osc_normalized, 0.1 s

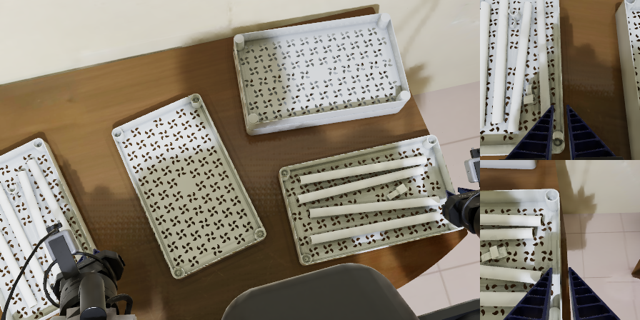R 225 -445 34, 54 -4 -84, -5 -100 1, 24. L 298 274 63, 58 12 -81, 20 -98 0, 20. Camera 146 22 1095, 24 -7 -97, -27 -96 0

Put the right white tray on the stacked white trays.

[0.003, -0.001, -0.012, 0.000, 0.000, 0.000, 0.56, 0.000, 0.000, 0.000, 0.000, 0.000, 0.000, 0.63]
